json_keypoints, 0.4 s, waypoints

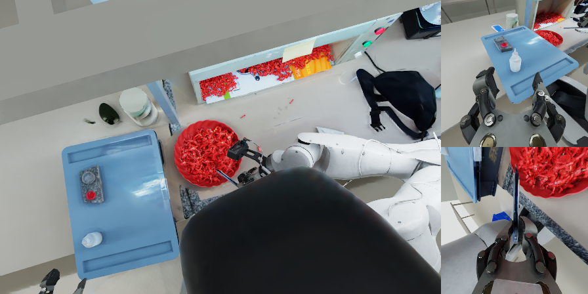R 202 -58 159, -3 66 -75, 31 -71 -63, 10. L 158 489 217, 75 -61 -26, -63 -78 0, 74. Camera 192 16 1040, 17 -7 -98, -39 -92 0
{"right": {"points": [205.6, -137.0, 249.2, 197.5, -47.7, 168.1, 206.9, -69.0, 149.2]}, "left": {"points": [67.9, 561.5, 248.1, 128.6, 451.9, 217.2, 187.8, 525.4, 217.2]}}

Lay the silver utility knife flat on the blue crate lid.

{"right": {"points": [230.5, 20.9, 272.3, 216.7, 101.7, 184.1, 228.9, 89.8, 173.6]}, "left": {"points": [67.9, 561.5, 247.9, 128.5, 451.9, 217.1, 187.9, 525.4, 217.2]}}
